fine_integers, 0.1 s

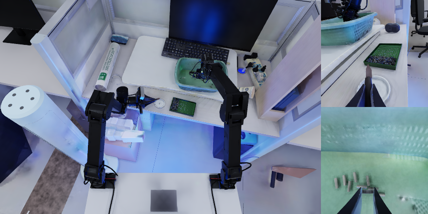R 585 -237 41, 56 -6 -82, -11 -99 0, 16. L 435 56 -7, 14 -99 -9, -99 -14 -7, 11. Camera -134 29 873, 51 -2 -86, 0 -100 2
58535,-23721,4062,29643,-1671,9232,1607,43484,5618,-740,13559,-12635,13165,1064

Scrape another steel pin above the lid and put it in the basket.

58943,-24675,3570,29436,-2130,9169,0,43484,5618,-740,13567,-12629,13160,0
